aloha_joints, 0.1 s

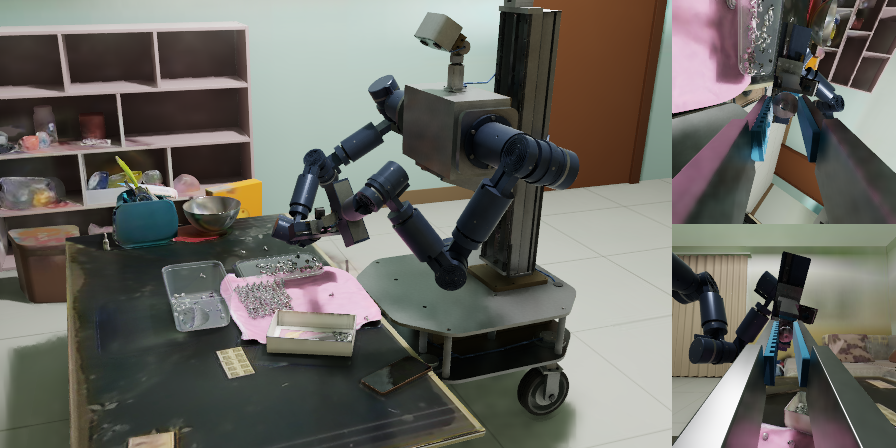R joints 147 -81 -26 48 -131 -79 27, 360 6 209, 4 88 48, 100 -4 -1, 12. L joints -110 -107 115 -117 -48 101 -65, 361 39 222, -4 -88 -47, 19 -47 86, 20. Camera 958 1674 848, -33 -88 -34, -94 35 0
[-1.915, -1.871, 2.001, -2.041, -0.837, 1.768, -1.142, 0.22, 2.574, -1.418, -0.457, 0.846, -2.285, -1.384, 0.467, 0.13]

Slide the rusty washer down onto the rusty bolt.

[-1.915, -1.873, 2.007, -2.037, -0.835, 1.767, -1.138, 0.11, 2.574, -1.418, -0.457, 0.846, -2.285, -1.384, 0.467, 0.00]
